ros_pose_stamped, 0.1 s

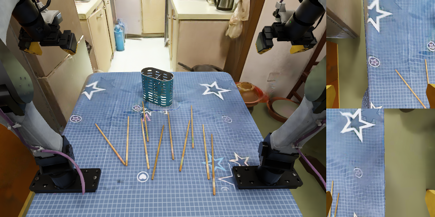R 276 -361 315, 47 -2 -88, -1 -100 2, 93. L 278 351 314, 46 0 -89, 0 -100 0, 93. Camera -319 21 582, 76 -2 -65, -2 -100 0
right_pose: {position: {x: 0.2757, y: -0.3608, z: 0.3149}, orientation: {x: 0.970, y: -0.002, z: 0.243, w: 0.011}}
right_gripper: {position: 0.0930}
left_pose: {position: {x: 0.2776, y: 0.3514, z: 0.3141}, orientation: {x: 0.971, y: -0.002, z: 0.238, w: 0.001}}
left_gripper: {position: 0.0930}

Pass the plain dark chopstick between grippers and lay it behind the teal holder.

left_pose: {position: {x: 0.2746, y: 0.3423, z: 0.3086}, orientation: {x: 0.974, y: -0.004, z: 0.228, w: 0.000}}
left_gripper: {position: 0.0780}
